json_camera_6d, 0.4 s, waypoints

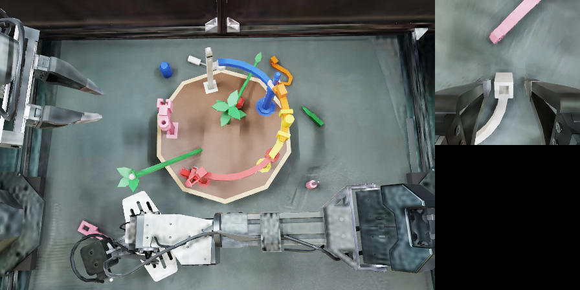R -128 181 678, -17 28 95, -41 -89 19, 39. L -173 -58 472, 84 15 52, 5 -98 21, 30. Camera 718, -1 -22 -98
{"right": {"position": [-0.128, 0.181, 0.678], "rotation": [-0.897, 0.356, -0.262, -0.410, -0.892, 0.190], "gripper": 0.039}, "left": {"position": [-0.173, -0.058, 0.472], "rotation": [-0.540, 0.151, 0.828, 0.045, -0.977, 0.208], "gripper": 0.030}}

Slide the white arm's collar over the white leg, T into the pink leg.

{"right": {"position": [-0.128, 0.181, 0.669], "rotation": [-0.893, 0.355, -0.277, -0.412, -0.892, 0.185], "gripper": 0.040}, "left": {"position": [-0.174, -0.058, 0.472], "rotation": [-0.540, 0.151, 0.828, 0.045, -0.977, 0.208], "gripper": 0.030}}
